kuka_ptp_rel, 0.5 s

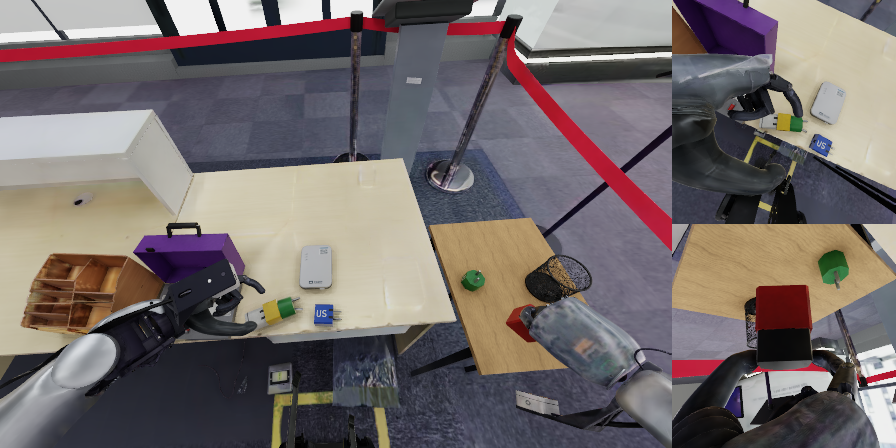R joints -30 -79 71 -123 76 15 18, 325 -388 180, 60 -51 -61, 73 67 16, 44, tips 73 91 130, 62 147 131, 38 110 68, 21 117 74, -1 120 70. L joints -27 32 -48 -96 19 -5 26, 377 132 170, -17 -81 -56, -94 -4 35, 66, tips 54 -71 138, 46 -161 139, 17 -116 74, -1 -125 83, -22 -128 77. Camera 227 -33 638, 58 1 -82, -3 -100 -3

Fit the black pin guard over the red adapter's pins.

R: PTP_REL {A1 2.59, A2 3.23, A3 0.58, A4 9.13, A5 -5.05, A6 0.72, A7 5.02}
R: GRIP(30.1)
L: PTP_REL {A1 -1.26, A2 1.42, A3 -5.43, A4 -2.10, A5 -8.06, A6 5.53, A7 6.18}
L: GRIP(70.2)
